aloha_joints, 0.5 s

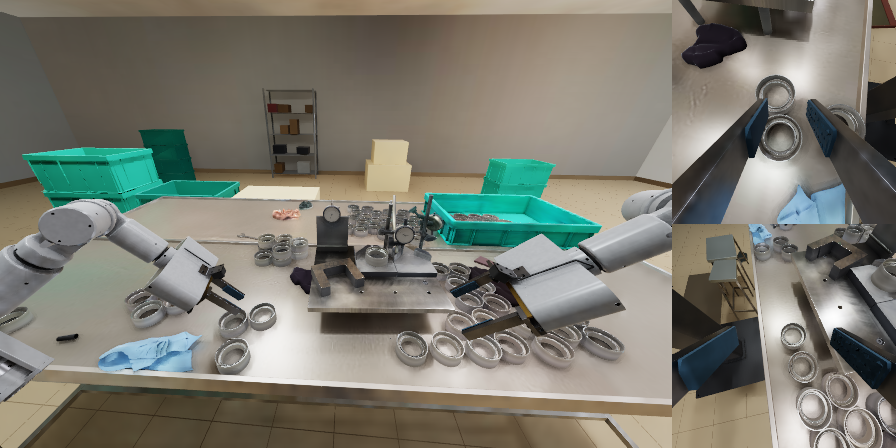R joints 0 30 29 -109 118 76 -22, 362 -247 183, 17 69 -71, 97 -25 -1, 94. L joints -148 -59 132 -106 -80 88 19, 470 241 97, 13 -60 -79, -98 -19 -2, 39. Torso joints 28. Base. Camera 48 1 512, 90 -1 -43, -1 -100 1
[-2.583, -1.033, 2.307, -1.846, -1.401, 1.534, 0.340, 0.41, 0.004, 0.528, 0.507, -1.896, 2.056, 1.325, -0.380, 1.00, 0.028, 0.000, 0.000, 0.000]

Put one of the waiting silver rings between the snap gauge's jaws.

[-2.551, -1.026, 2.377, -1.904, -1.368, 1.457, 0.280, 0.41, 0.004, 0.528, 0.507, -1.896, 2.056, 1.325, -0.380, 1.00, 0.028, 0.000, 0.000, 0.000]
